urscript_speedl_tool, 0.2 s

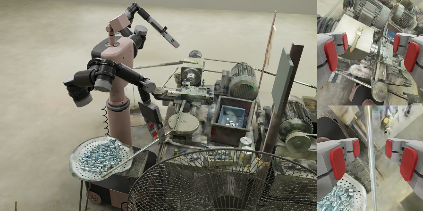R -1 1163 1351, 23 97 2, 60 -12 -79, 62. L 137 864 2047, 73 63 -27, -2 -38 -93, 106. Camera 1318, 0 56 83, 100 0 0

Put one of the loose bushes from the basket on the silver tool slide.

speedl(in_tool([-0.010, -0.008, 0.047, 0.04, -0.03, -0.01]), a=5) # right
rq_move(140) # right
speedl(in_tool([0.000, 0.000, 0.000, 0.00, 0.00, 0.00]), a=5) # left
rq_move(0) # left
